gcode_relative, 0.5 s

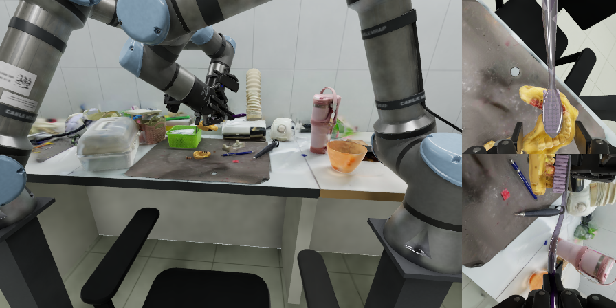R 263 -56 198, 55 -62 -56, 62 -15 77, 8. L 351 43 140, -52 19 -83, -54 68 49, 56. Camera -430 -129 377, 91 9 -40, 10 -99 0

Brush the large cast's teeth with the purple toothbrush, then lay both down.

T1 G91 G1 X15.4 Y14.2 Z-0.2 A-2.0 B2.1 C1.1 S0.1
T2 G91 G1 X0.0 Y0.0 Z0.0 A0.0 B0.0 C0.0 S16.0
